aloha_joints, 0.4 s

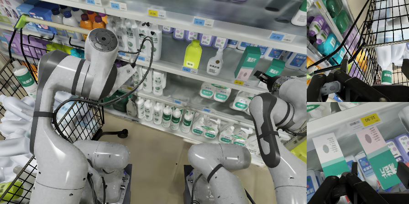R joints 0 -75 -41 -160 -21 143 7, 338 -479 474, 83 -1 -56, 29 86 41, 66. L joints -6 -70 -8 -136 16 89 -61, 236 260 569, 43 34 -84, -77 63 -14, 89. Camera -311 16 1141, 60 1 -80, 2 -100 0
[-0.108, -1.226, -0.147, -2.381, 0.288, 1.556, -1.071, 1.00, -0.007, -1.311, -0.718, -2.791, -0.372, 2.503, 0.117, 0.74]

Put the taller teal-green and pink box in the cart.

[-0.121, -1.166, -0.318, -2.371, 0.230, 1.592, -1.153, 1.00, 0.040, -1.326, -0.882, -2.731, -0.351, 2.460, 0.011, 0.75]
